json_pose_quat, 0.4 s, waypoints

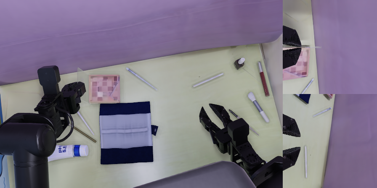R 264 -217 125, 80 13 -59, 15 -99 -2, 24. L 442 181 138, 52 -24 -82, -20 -97 15, 3. Camera 177 30 1127, 18 -5 -98, -24 -97 0
{"right": {"position": [0.264, -0.217, 0.125], "rotation": [0.042, -0.889, -0.063, -0.451], "gripper": 0.024}, "left": {"position": [0.442, 0.181, 0.138], "rotation": [0.102, 0.951, -0.075, 0.283], "gripper": 0.003}}

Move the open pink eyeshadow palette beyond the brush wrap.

{"left": {"position": [0.446, 0.165, 0.129], "rotation": [0.102, 0.949, -0.080, 0.287], "gripper": 0.000}}
